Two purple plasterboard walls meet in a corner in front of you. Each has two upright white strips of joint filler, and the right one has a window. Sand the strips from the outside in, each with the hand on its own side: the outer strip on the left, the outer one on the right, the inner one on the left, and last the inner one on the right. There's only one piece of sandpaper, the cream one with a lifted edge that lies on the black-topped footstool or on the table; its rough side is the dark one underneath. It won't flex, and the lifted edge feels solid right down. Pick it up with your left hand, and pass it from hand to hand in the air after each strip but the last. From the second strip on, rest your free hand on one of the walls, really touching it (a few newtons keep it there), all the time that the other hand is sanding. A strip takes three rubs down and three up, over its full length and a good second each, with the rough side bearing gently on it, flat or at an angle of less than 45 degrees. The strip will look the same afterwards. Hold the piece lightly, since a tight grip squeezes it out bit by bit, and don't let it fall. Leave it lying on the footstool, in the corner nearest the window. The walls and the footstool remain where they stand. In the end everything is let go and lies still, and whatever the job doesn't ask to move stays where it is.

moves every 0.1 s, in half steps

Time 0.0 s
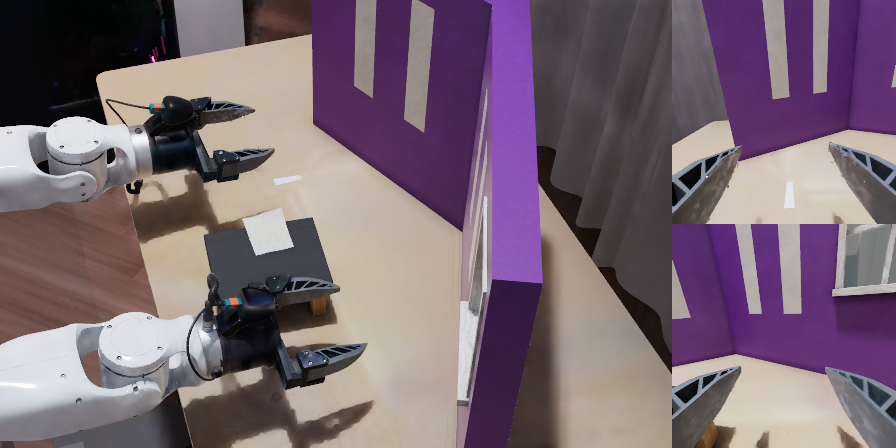C545 R504738446591510539538508408086e372714392 L473734529593510536536505407087e338713482

L500498494502506505488
L502496488504512512488
L503492480510520518493
L503490473512526521500
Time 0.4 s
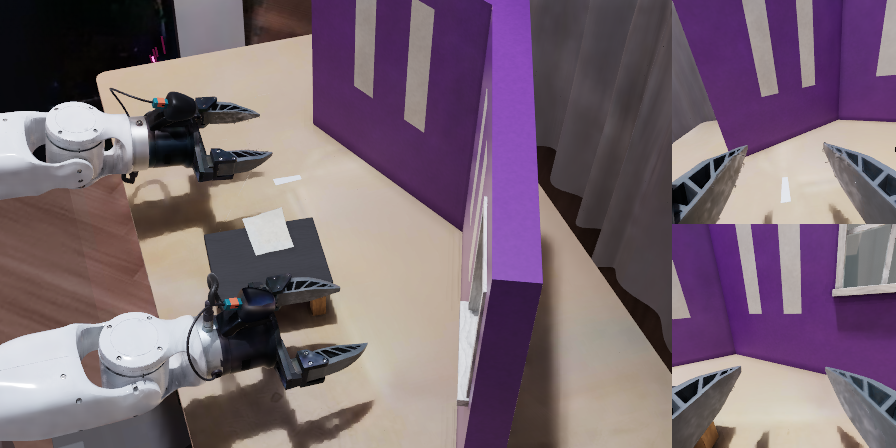C545 R504738446591510539538508408086e372714392 L473734527594517529528510405076e337713485

L504488472513526524500
L503486473513526524500
L505484472511528523500
L505486474513526524500
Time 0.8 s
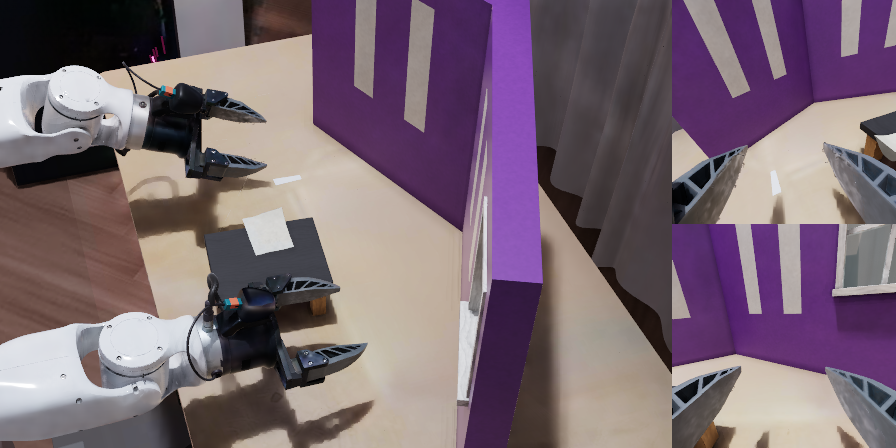C545 R504738446591510539538508408086e372714392 L474733521593535511503522403076e336712498

L505484472513526524500
L504486472511528523500
L505486474513528524500
L505488474513526524500
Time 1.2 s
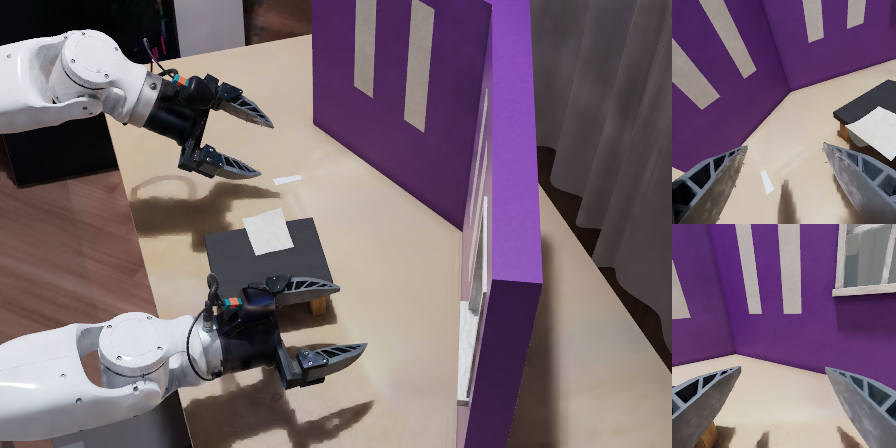C545 R504738446591510539538508408086e372714392 L474731515586551497480528406076e341711512

L505488472513526524500
L503490473513526524500
L503488473513528524500
L503492473513528524500
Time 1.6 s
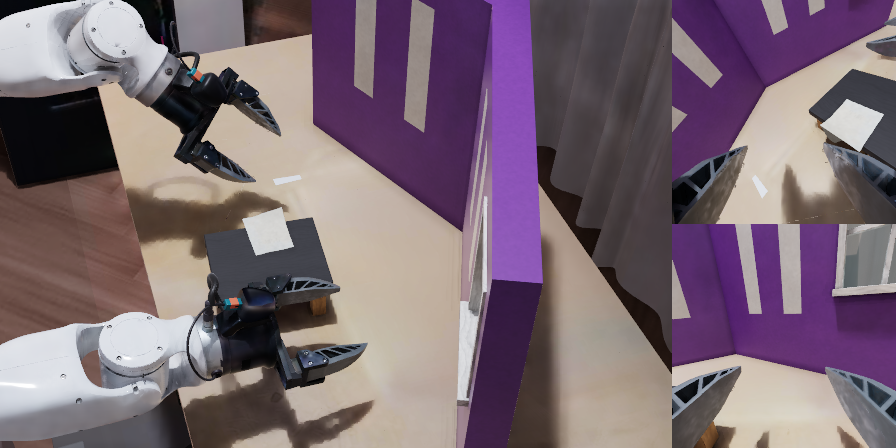C545 R504738446591510539538508408086e372714392 L475729509574566486457530415076e351706527

L503494478513526524500
L502496477512526525500
L502494477512526525500
L502494477512526525500
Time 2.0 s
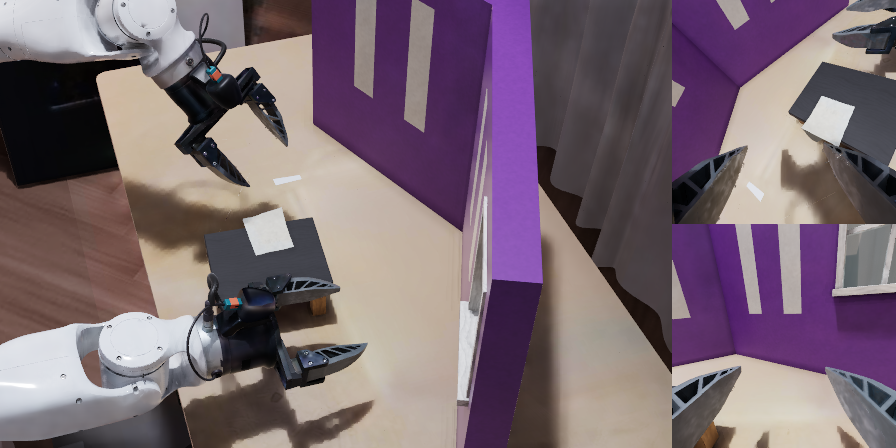C545 R504738446591510539538508408086e372714392 L475727504557579479436526427076e366697539

L502496477514526526500
L501496479515526524500e575454522
L500504481512526525500e572456512
L502508475510526525500
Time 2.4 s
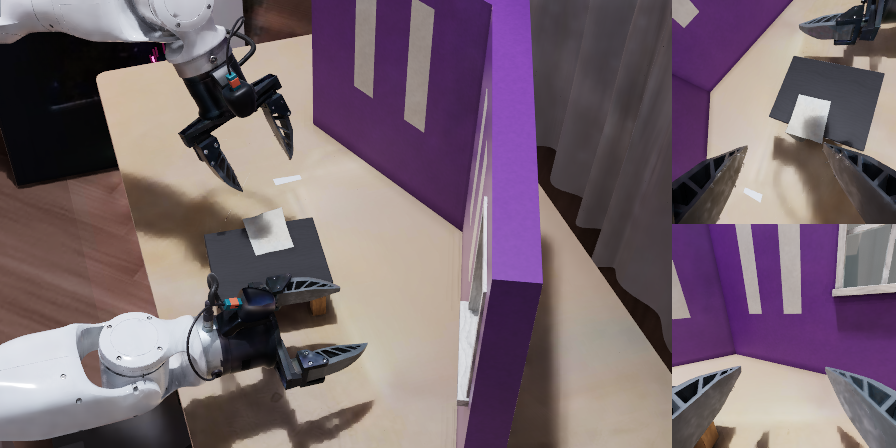C545 R504738446591510539538508408086e372714392 L475726499540589477422520441076e379688544

L503520478512526525500
L502528475513524524500
L501522485507514515500
L500518489506512513500e534466501
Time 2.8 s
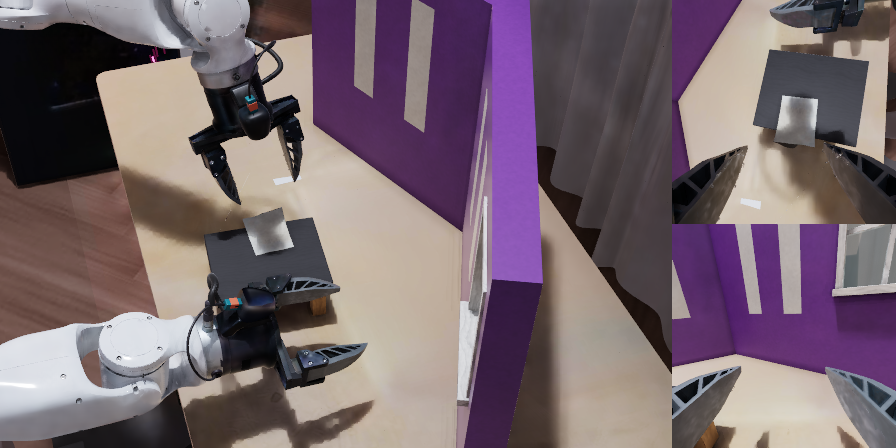C545 R504738446591510539538508408086e372714392 L475730495523595479411511455076e391681543

L500518489506514513500e537460502
L501518492507514511500
L499518491505510510500
L498512493504506508500
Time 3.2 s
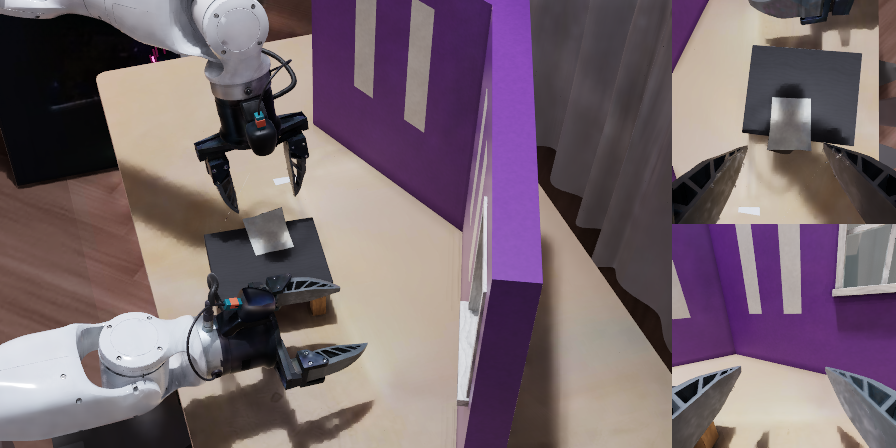C545 R504738446591510539538508408086e372714392 L475733493513597481407505463076e398676542

L500510494504508508500e524470498
L501512492503510510500e529464497
L502514494507510509500
L499512496504506506500
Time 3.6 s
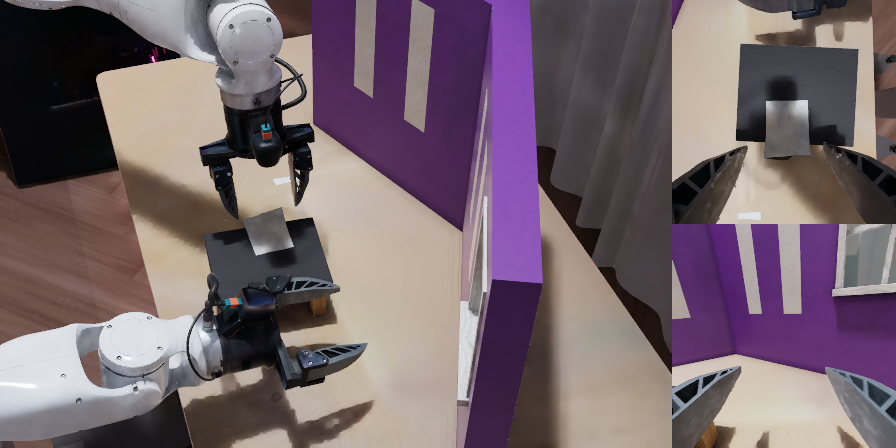C545 R504738446591510539538508408086e372714392 L475735491506598483405500469076e403670541

L501504498
Le503488503
Le503488503
L499502504
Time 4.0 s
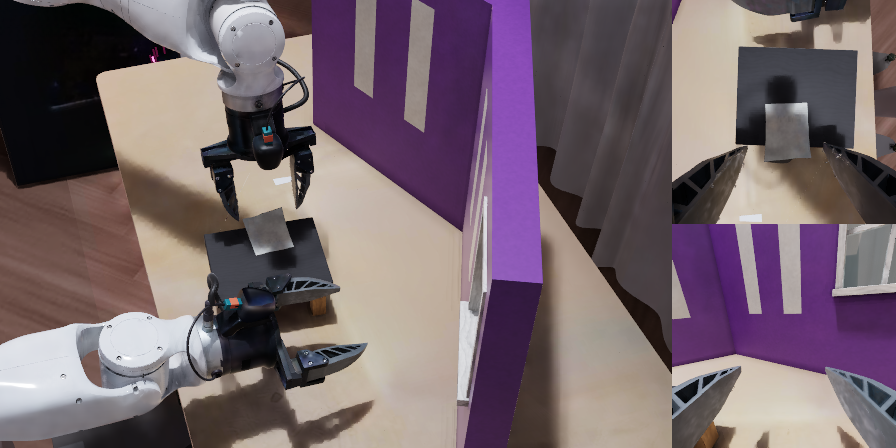C545 R504738446591510539538508408086e372714392 L476735491505598483404500470076e404669540

L499502504
hold
hold
hold
hold
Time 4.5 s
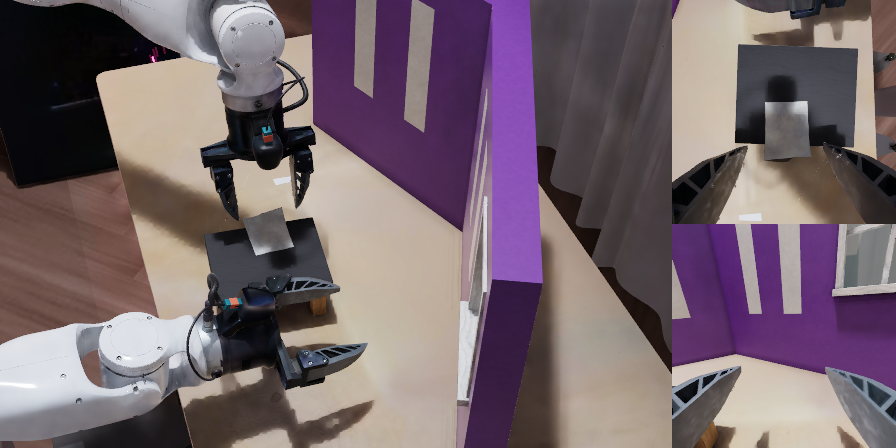C545 R504738446591510539538508408086e372714392 L475736491505598483405500470076e404669540

hold
L499506502
L499510504
L497514503
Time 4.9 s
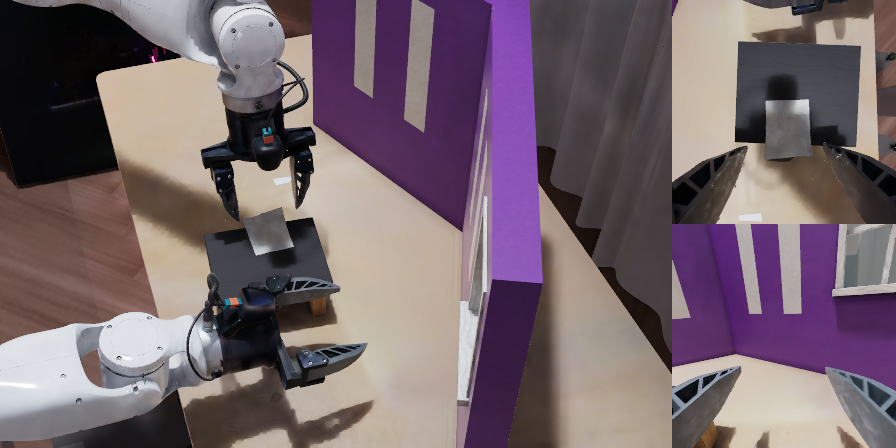C545 R504738446591510539538508408086e372714392 L476737492506598483405500470076e404669541

L497514501e501490504
L498516499e503486503
L499516504
L497516501
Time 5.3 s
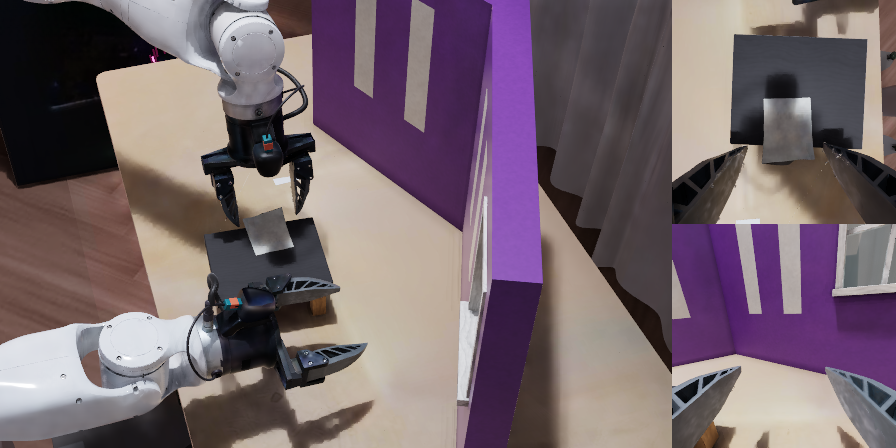C545 R504738446591510539538508408086e372714392 L475740492506598483405500470076e404668541

L498516499
L499512497
L499508497
L499506496e506490500
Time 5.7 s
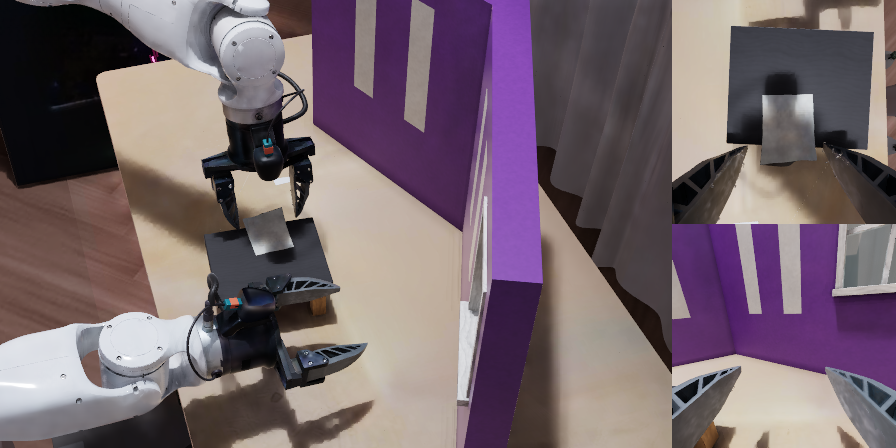C545 R504738446591510539538508408086e372714392 L475741493505598483405500470076e403669541

L499508496e506488500
L500508500
L498508499
L500500500
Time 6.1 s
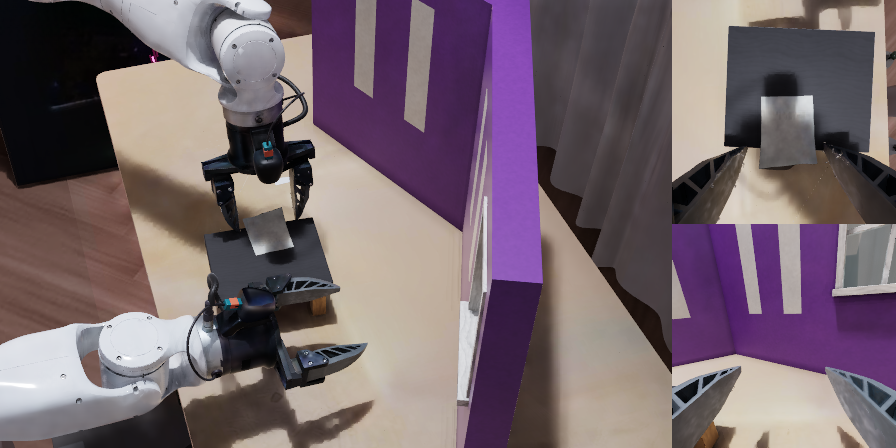C545 R504738446591510539538508408086e372714392 L475742492505598483405500470076e404667541

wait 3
L499500502500500500495
L499500504500500500495
L499500504500500500490
L500500500500500500490
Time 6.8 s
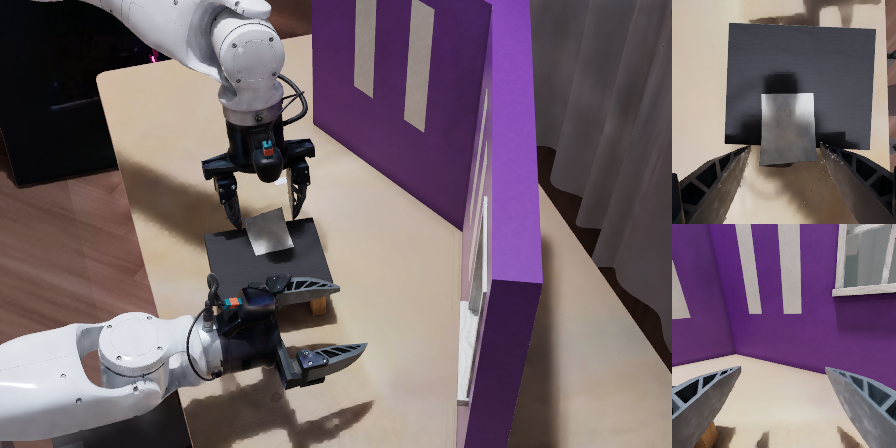C545 R504738446591510539538508408086e372714392 L475742493505598483405500470068e404667541

L499500497500500500490
L499500497500500500490
L500500500500500500490
L500500500500500500490
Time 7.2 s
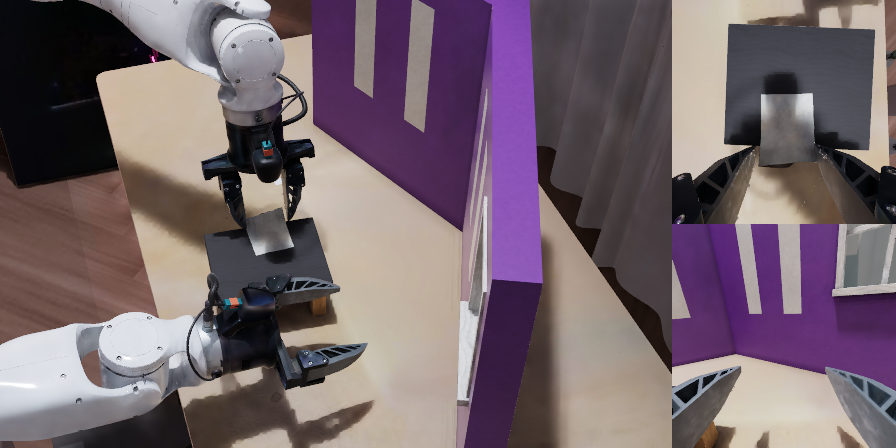C545 R504738446591510539538508408086e372714392 L475742493505598483405500470055e404667541

L500500500500500500490
L500500500500500500495
L500500500500500500495
L500500500500500500495
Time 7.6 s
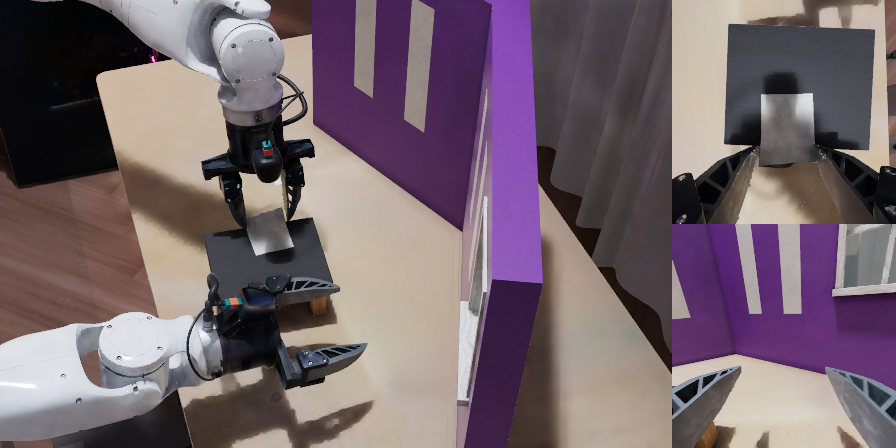C545 R504738446591510539538508408086e372714392 L475742493505598483405500470054e404667542

L500500500500500500505
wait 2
L500476500501500496500
L500452500501500490500
L512432513503502478500
L519426526507504468500
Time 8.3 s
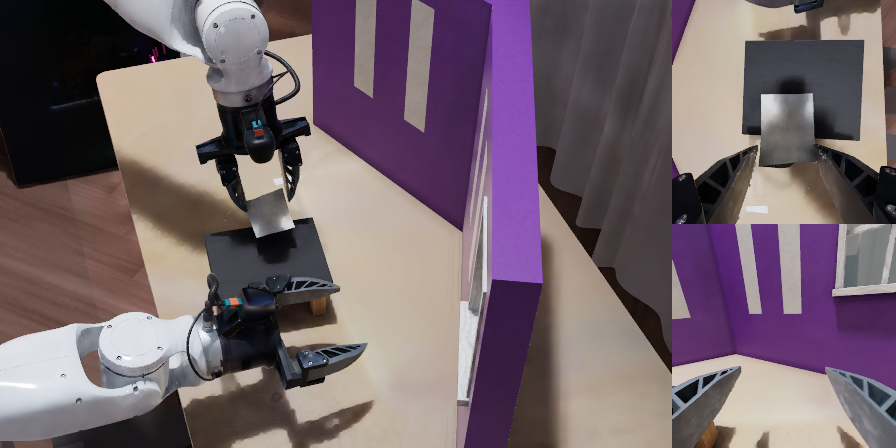C545 R504738446591510539538508408086e372714392 L476733495516598486405511470054e400664546

L524432536508504465500
L524444536508504465500
L523450538508502465500
L521452537508502465500
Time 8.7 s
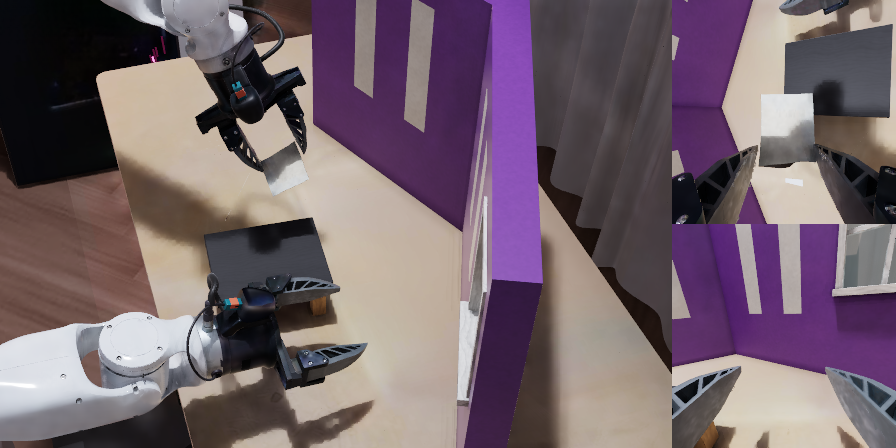C545 R504738446591510539538508408086e372714392 L481723502537592491410533473054e392662552

L523452538508504465500
L523452538508504465500
L522452540508504465500
L522452540508504465500
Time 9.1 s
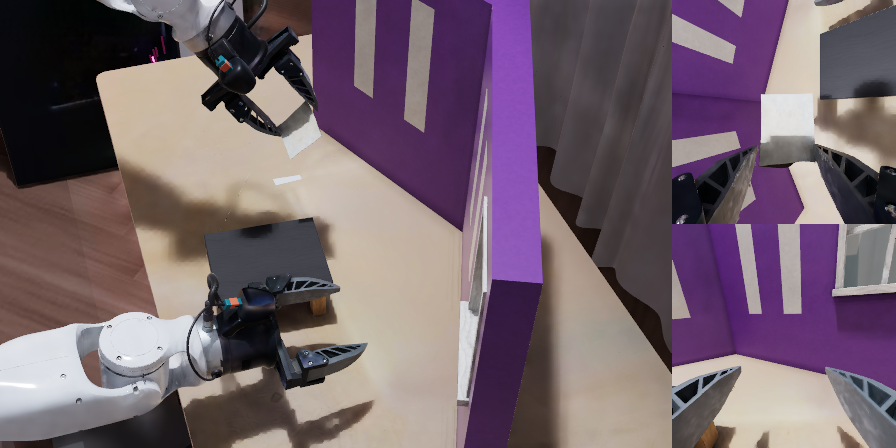C545 R504738446591510539538508408086e372714392 L487712512562578496423560479054e380662557

L522452540508502465500
L522452540508502465500
L522452540508504465500
L522452540508504465500
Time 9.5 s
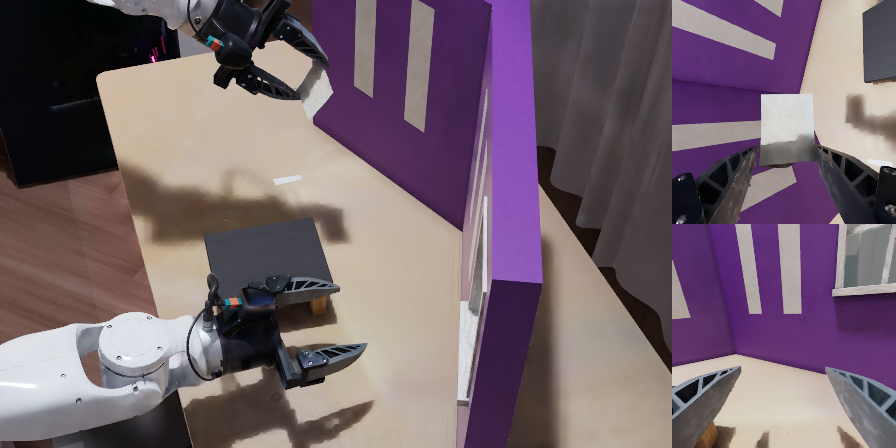C545 R504738446591510539538508408086e372714392 L492702520580559498441579484054e371662559

L522454541508502465500
L522454541507502467500
L522454541507502467500
L522452546508502465500
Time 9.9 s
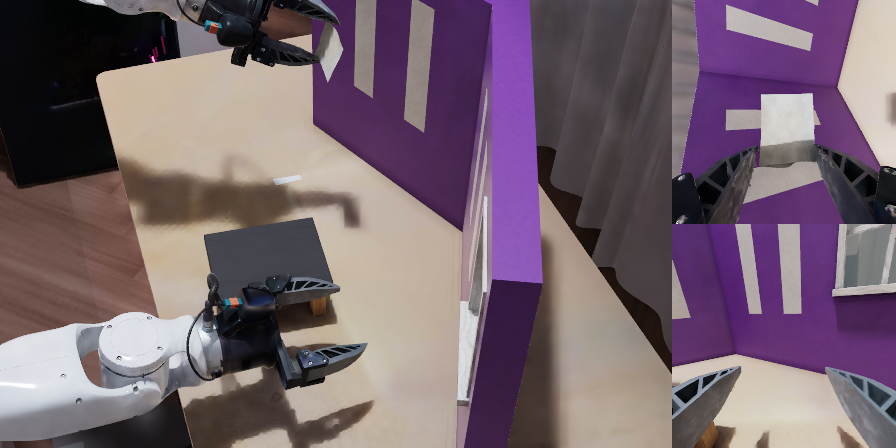C545 R504738446591510539538508408086e372714392 L497691528593537499463593490054e364662560

L520456545508502465500
L522454546508500465500
L528456548507500467500
L533454552509502467500
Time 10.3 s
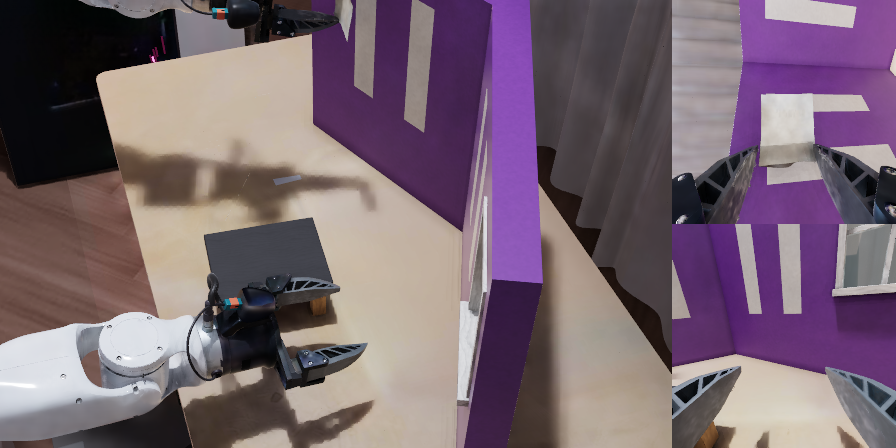C545 R504738446591510539538508408086e372714392 L502681537599512499488599497054e362663560

L527470537506502477500
L518488521501500490500e508520494
L513494506500500494500e508518494
L513490506500500494500
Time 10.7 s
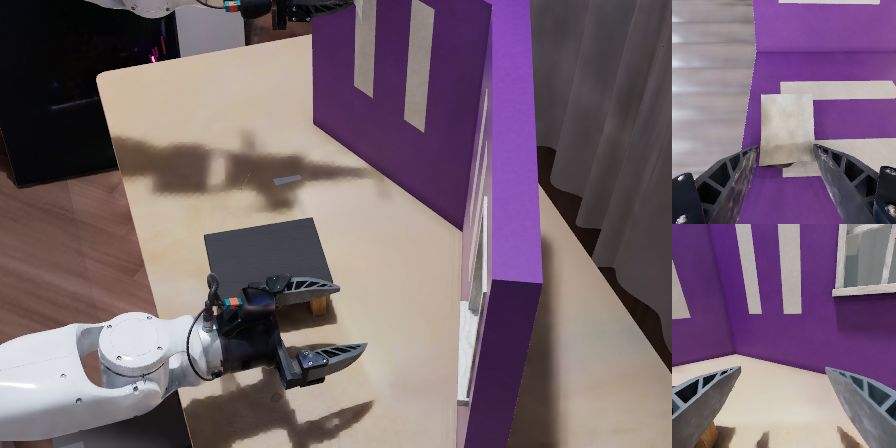C545 R504738446591510539538508408086e372714392 L505679541600503499497600499054e364666559

L512490508502500494500
L512490508503502492500
L509492503500502494500
L506496502
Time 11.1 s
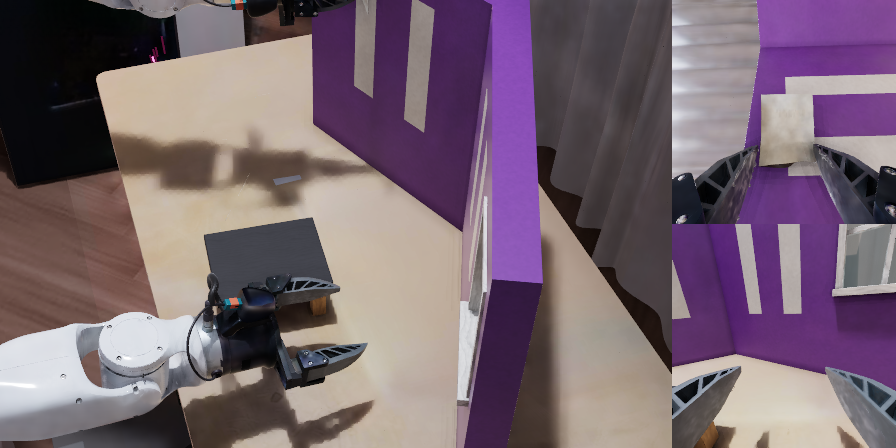C545 R504738446591510539538508408086e372714392 L507677543600499499501600500054e365667559

L503496497
L501498498
hold
L501498496
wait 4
L504500501
L506500506
L507500509
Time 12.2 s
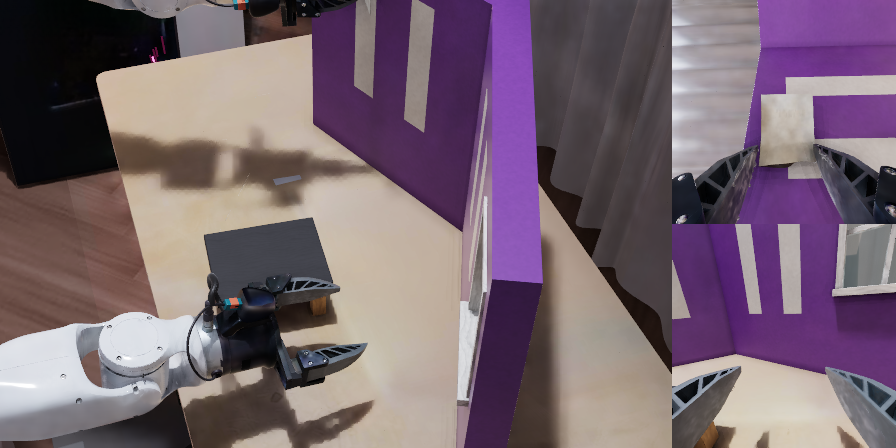C545 R504738446591510539538508408086e372714392 L508677543600499498501600499054e366667558

L507498509
L504500506
L503500503
hold
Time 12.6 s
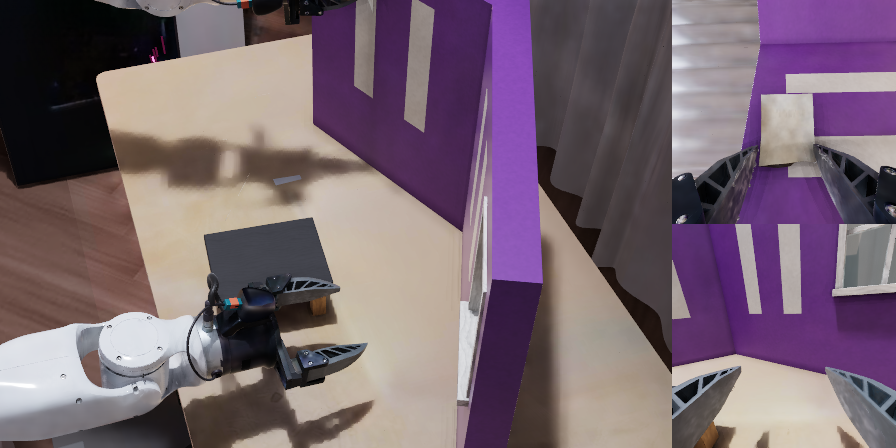C545 R504738446591510539538508408086e372714392 L509677544600499498501600499054e366667558

hold
hold
hold
hold
L501500503
L503500503
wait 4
L499528502
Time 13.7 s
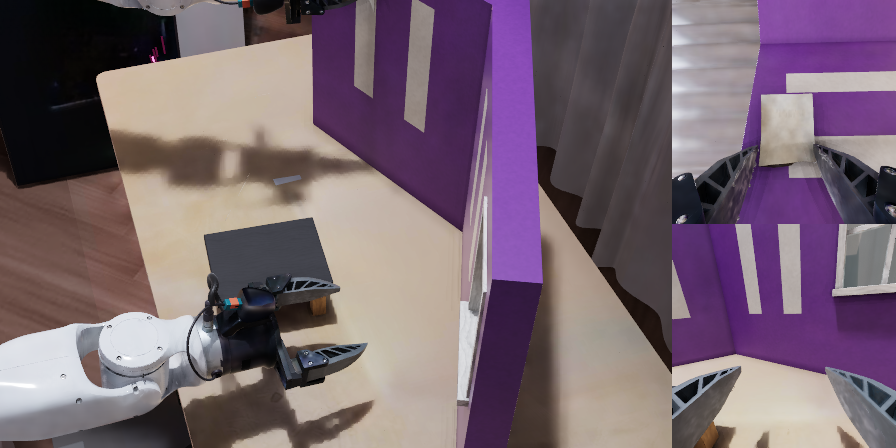C545 R504738446591510539538508408086e372714392 L509677544600498498502600499054e367668558

L499558502
L499584502
L498590506
L498568506
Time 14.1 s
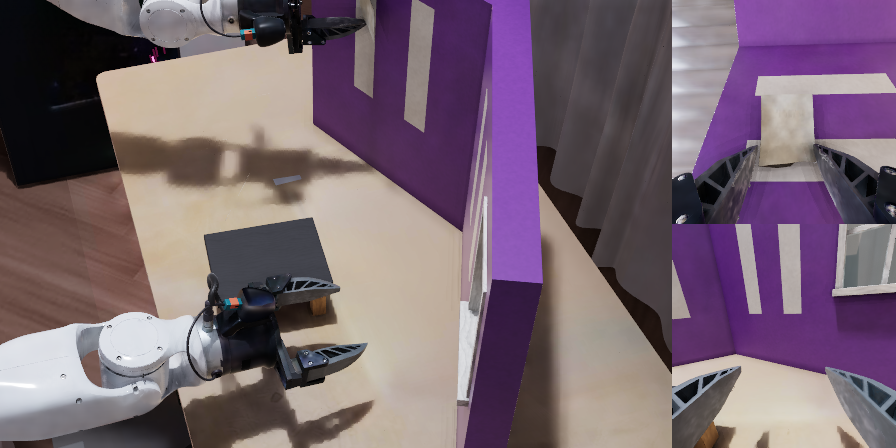C545 R504738446591510539538508408086e372714392 L509690544600498498502600499054e368672556

L498568506
L498572506
L498574506
L497574508
